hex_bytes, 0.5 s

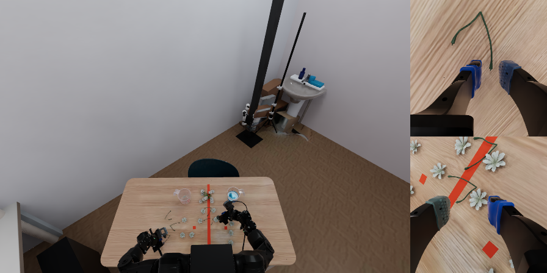R 83 1176 416, -67 70 25, 68 46 56, 42. L -286 1219 279, 25 95 19, 58 1 -82, 21. Camera 1249, -1 72 69, 100 2 0

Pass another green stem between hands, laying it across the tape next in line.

8008008008008008008E37B880689F807800801C8E
